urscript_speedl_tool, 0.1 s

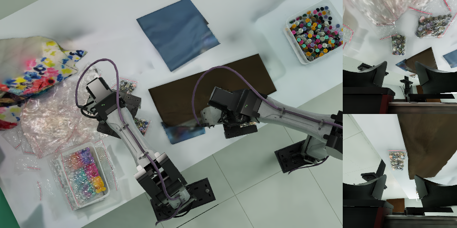R 229 1276 162, -3 100 1, -22 -1 98, 87. L -133 1278 140, 0 100 1, 31 -1 95, 87. Camera 1365, 0 99 12, 100 0 0

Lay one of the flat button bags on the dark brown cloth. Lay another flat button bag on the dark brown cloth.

speedl(in_tool([0.000, 0.000, 0.000, 0.00, 0.03, 0.00]), a=5) # right
rq_move(0) # right
speedl(in_tool([0.000, 0.000, 0.000, 0.00, 0.00, 0.00]), a=5) # left
rq_move(0) # left
